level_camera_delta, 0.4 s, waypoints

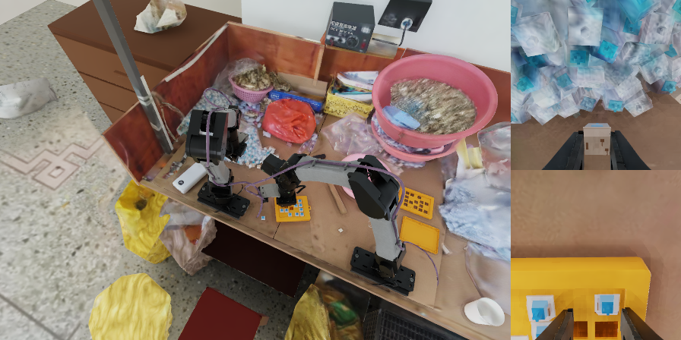R 106 895 435, -5 100 1, -5 -1 100, 25. L -86 888 627, 4 100 -3, 92 -5 -39, 13. Camera 928, 0 84 54, 100 0 0

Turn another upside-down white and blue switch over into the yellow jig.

R539412495512520562501 L572426448476503445493
